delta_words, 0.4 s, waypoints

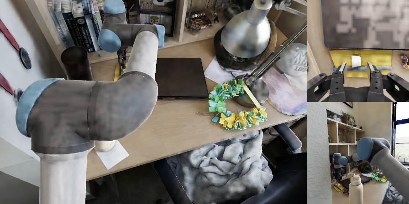R -138 720 683, 0 100 1, 4 1 -100, 37. Camera 787, 0 84 54, 100 0 0

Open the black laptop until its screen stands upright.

R right 53 up 39 near 57 tipaway 18 cw 1 open 48
